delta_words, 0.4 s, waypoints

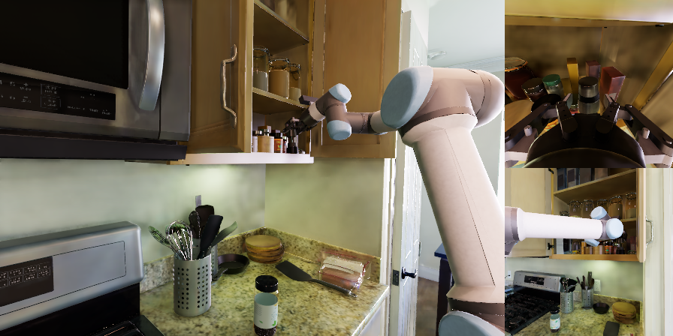R 175 -124 1122, -49 40 78, 85 0 53, 66. Camera 494, 0 4 100, 100 -2 0

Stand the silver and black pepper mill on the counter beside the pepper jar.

R left 4 down 4 away 6 tipnear 1
